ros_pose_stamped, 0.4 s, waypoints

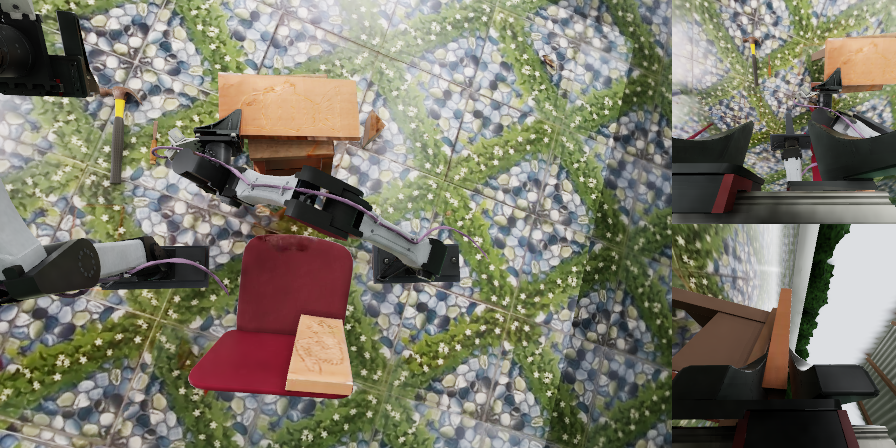R 353 142 27, 97 0 -23, 23 3 97, 23. L 269 353 324, 47 1 -88, 0 -100 -1, 87. Camera 3 23 865, 11 -14 -98, -1 -99 14
right_pose: {position: {x: 0.3526, y: 0.1417, z: 0.0270}, orientation: {x: 0.546, y: 0.563, z: 0.432, w: 0.445}}
right_gripper: {position: 0.0235}
left_pose: {position: {x: 0.2693, y: 0.3533, z: 0.3240}, orientation: {x: -0.970, y: -0.002, z: -0.245, w: 0.004}}
left_gripper: {position: 0.0870}

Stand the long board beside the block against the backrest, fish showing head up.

right_pose: {position: {x: 0.3501, y: 0.1421, z: 0.0706}, orientation: {x: 0.547, y: 0.562, z: 0.436, w: 0.442}}
right_gripper: {position: 0.0000}
left_pose: {position: {x: 0.2695, y: 0.3533, z: 0.3242}, orientation: {x: -0.969, y: -0.001, z: -0.245, w: 0.004}}
